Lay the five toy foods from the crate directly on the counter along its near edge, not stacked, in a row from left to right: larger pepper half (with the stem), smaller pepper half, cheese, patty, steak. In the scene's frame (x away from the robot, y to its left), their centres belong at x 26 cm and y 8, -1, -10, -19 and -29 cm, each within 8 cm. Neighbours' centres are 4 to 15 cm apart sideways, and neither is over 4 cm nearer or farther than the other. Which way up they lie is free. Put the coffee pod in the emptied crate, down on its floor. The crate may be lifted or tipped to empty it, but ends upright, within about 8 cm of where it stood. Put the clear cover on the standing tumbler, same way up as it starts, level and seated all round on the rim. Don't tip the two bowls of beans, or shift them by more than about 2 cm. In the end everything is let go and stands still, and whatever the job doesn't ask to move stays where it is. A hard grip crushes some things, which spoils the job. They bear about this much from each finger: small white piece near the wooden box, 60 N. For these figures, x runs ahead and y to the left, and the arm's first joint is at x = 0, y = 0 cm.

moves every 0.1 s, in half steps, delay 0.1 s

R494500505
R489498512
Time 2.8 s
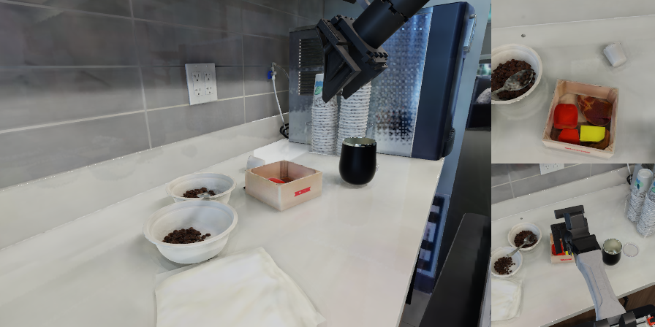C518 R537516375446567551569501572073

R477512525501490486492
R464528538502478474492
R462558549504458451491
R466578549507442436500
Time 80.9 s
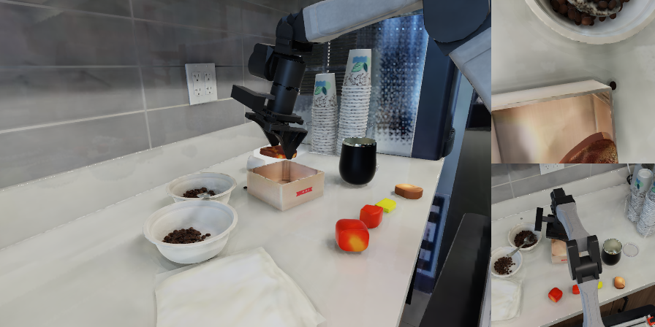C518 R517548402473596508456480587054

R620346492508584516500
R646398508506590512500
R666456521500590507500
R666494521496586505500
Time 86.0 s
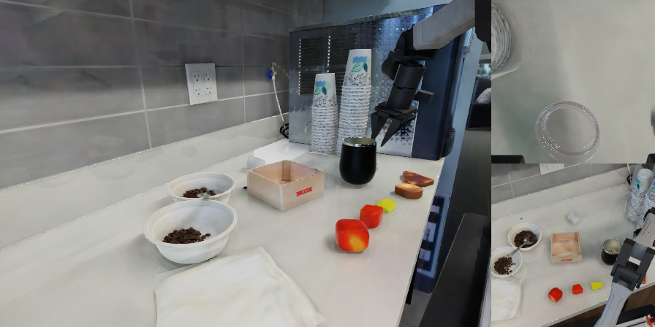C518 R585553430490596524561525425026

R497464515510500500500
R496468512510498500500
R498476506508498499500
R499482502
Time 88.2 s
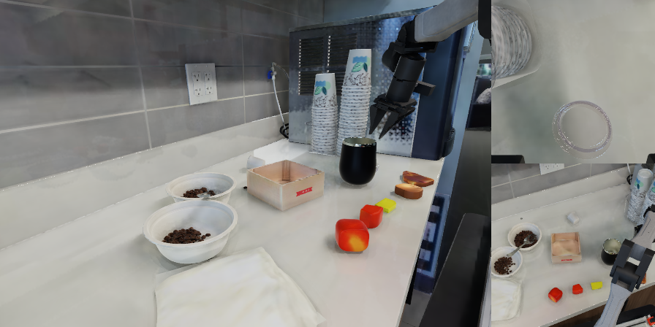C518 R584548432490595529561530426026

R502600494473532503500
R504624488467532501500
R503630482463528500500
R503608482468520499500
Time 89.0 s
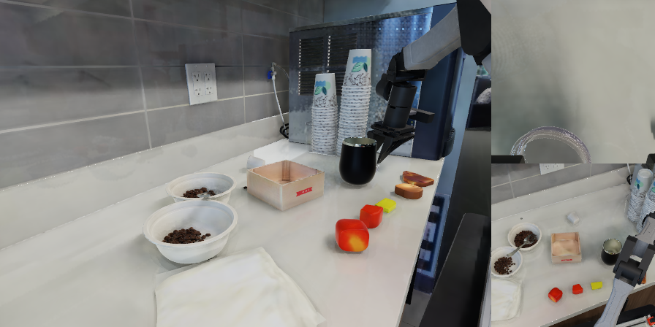C518 R585566431493599515548516414026

R501544488488504499500
R501540488488504499500
R501540488488504499500
R500538490488504499500
R500538490488504499500
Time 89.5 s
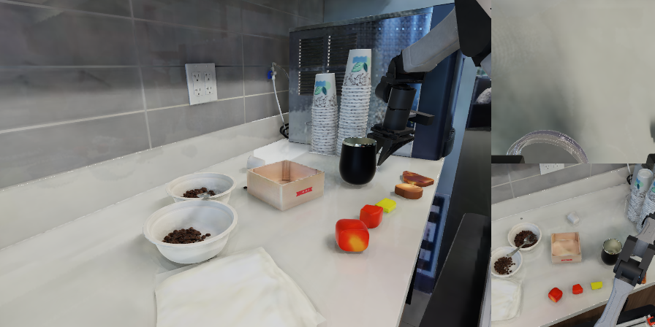C518 R585568431494599514548515413026

R502532491490504500500
R501518496494502501500
R501504498
hold
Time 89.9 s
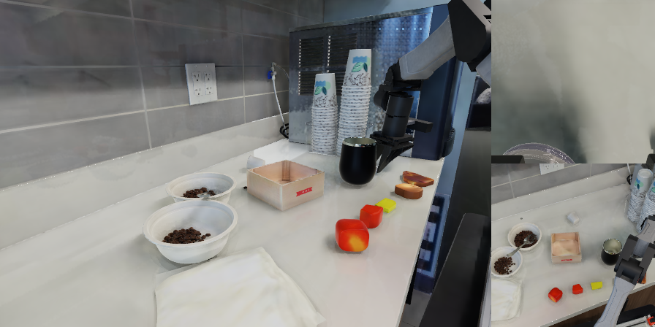C518 R585572430494599510547511412026

hold
R501500498500500500474
R500500500500500500474
R501500498500500500489
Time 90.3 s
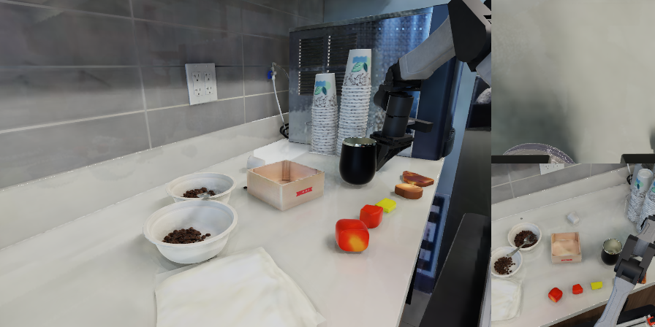C518 R585572430494599510546511412009

R501500498500500500492
R501500498500500500492
R501500498500500500492
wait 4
R500484503503500500492
R501468506507500500492
R499444512514500501492
R500420517520500503492
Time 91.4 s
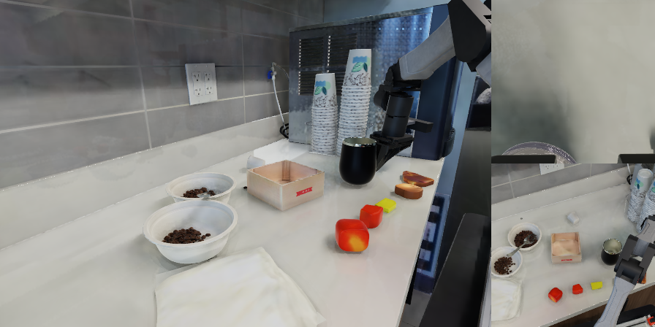C518 R585572429494599509546511412008

R501384523530500503492
R501352528538502503492
R502348548542500504492
R501358566544500505492
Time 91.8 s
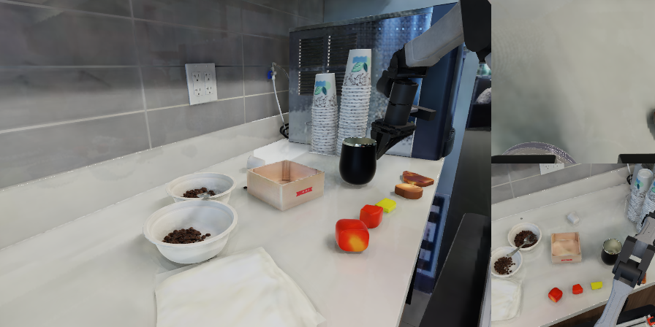C518 R585561431494598518546519414008

R493346532532494507492
R489318487520488510492
R465316432512480514492
R445326410514472518492
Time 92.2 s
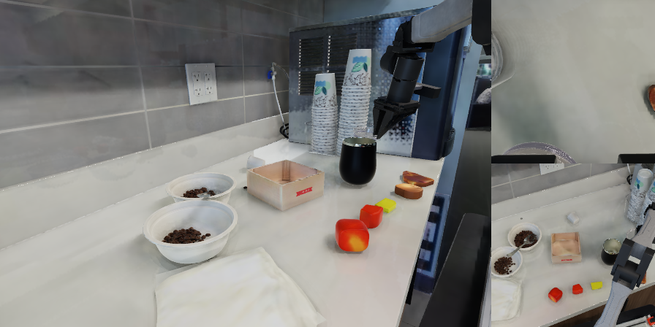C518 R584546429492598520548522415008

R433382396503470520492
R422444390489470522492
R423494409481474519492
R433512429478478516492
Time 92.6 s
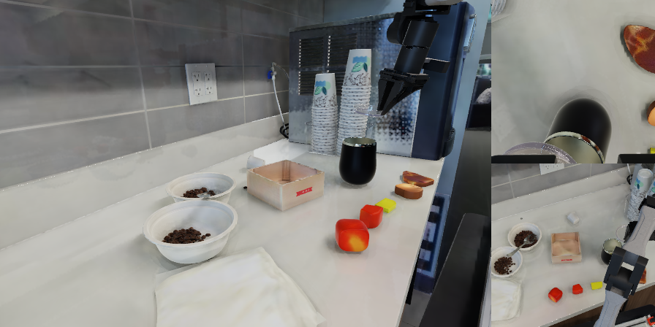C518 R576532412483597514555521419008

R457494464492486514492
R473482485502490511492
R486478495504494508492
R488478496505494506492
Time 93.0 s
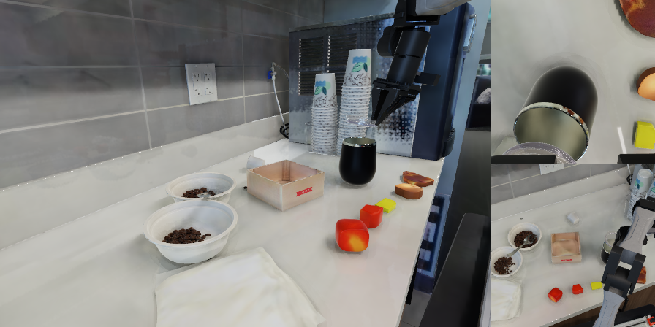C518 R571535406478597504559517421008

R488478499508496506492
R488478499508496506492
R491478496506496505492
R492480497505496504492
